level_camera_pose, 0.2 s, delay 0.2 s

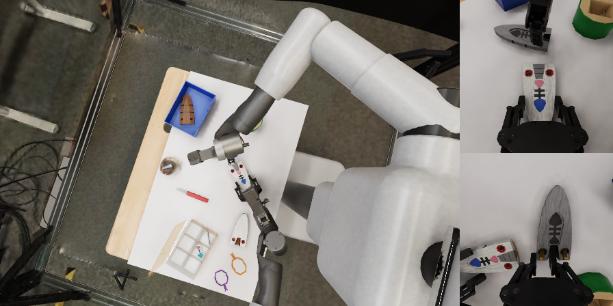R -12 864 52, -2 100 0, -29 0 96, 20. L 47 878 -58, -36 63 69, 89 -1 46, 49. Camera 927, -1 100 6, 100 1 0
R497716263498600500471500596020 L512720236464563569589499546049

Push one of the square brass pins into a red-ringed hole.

R497719263498600500472500596017 L512720236464563569589499546008
